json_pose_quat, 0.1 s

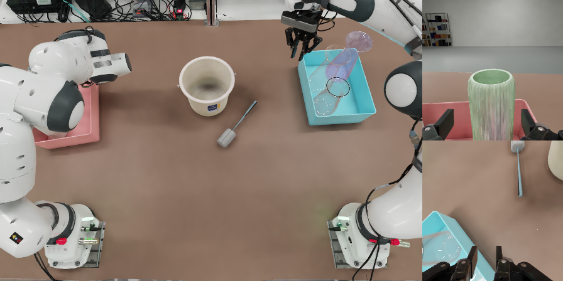R 594 -322 226, -38 5 -92, 61 77 -20, 26. L 544 662 146, -9 97 -22, 100 9 -1, 86. Camera -62 -14 1057, 35 2 -94, 0 -100 -2
{"right": {"position": [0.594, -0.322, 0.226], "rotation": [0.191, -0.339, -0.920, 0.041], "gripper": 0.026}, "left": {"position": [0.544, 0.662, 0.146], "rotation": [0.465, -0.527, -0.574, -0.420], "gripper": 0.086}}

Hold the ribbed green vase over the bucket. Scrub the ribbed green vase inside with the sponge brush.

{"right": {"position": [0.572, -0.295, 0.203], "rotation": [0.227, -0.334, -0.915, 0.003], "gripper": 0.048}, "left": {"position": [0.545, 0.681, 0.144], "rotation": [0.457, -0.538, -0.560, -0.433]}}
